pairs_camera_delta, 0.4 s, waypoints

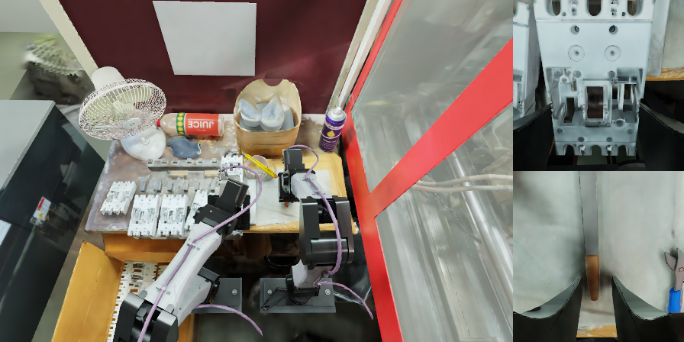R 112 102 983, -2 18 98, 100 2 1, 29. L -81 156 862, 0 1 100, 100 1 0, 72. Camera 921, 2 -49 -87

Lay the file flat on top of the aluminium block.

R: position x=-3 y=-6 z=+6 rotation rx=+0.6 ry=-0.6 rz=-0.2 grip=-8 | L: position x=+0 y=+0 z=+0 rotation rx=+0.0 ry=-0.1 rz=+0.0 grip=-41
